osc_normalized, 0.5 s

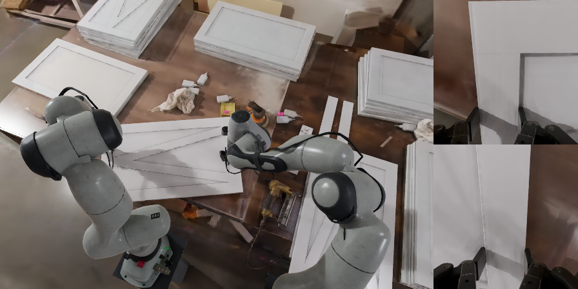R 475 94 47, -6 -3 -100, 44 -90 0, 52. L 314 687 65, -4 -2 -100, 44 -90 0, 52. Camera -43 -15 1203, 44 17 -88, 36 -93 0

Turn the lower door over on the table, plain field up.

[0.155, 0.077, 0.219, 0.102, -0.236, -0.066, 0.75, 0.290, 0.100, 0.331, 0.101, -0.234, -0.079, 0.76]
